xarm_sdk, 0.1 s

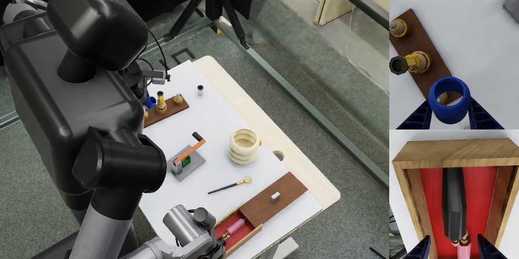R 180 -285 64, 28 2 -96, -7 100 0, 48. L 268 233 145, 33 -14 -93, -55 -83 -8, 38. Camera -134 -641 1369, 32 47 -83, 83 -56 0
right.set_servo_cartesian([180.1, -284.7, 63.7, 179.8, 16.3, -176.1])
right.set_gripper_position(398)
left.set_servo_cartesian([268.2, 232.6, 145.2, -175.4, -20.6, -35.1])
left.set_gripper_position(310)

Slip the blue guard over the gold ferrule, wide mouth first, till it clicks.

right.set_servo_cartesian([180.0, -284.7, 63.7, 179.9, 16.3, -176.1])
right.set_gripper_position(390)
left.set_servo_cartesian([296.6, 251.3, 160.9, -176.3, -38.5, -33.7])
left.set_gripper_position(0)
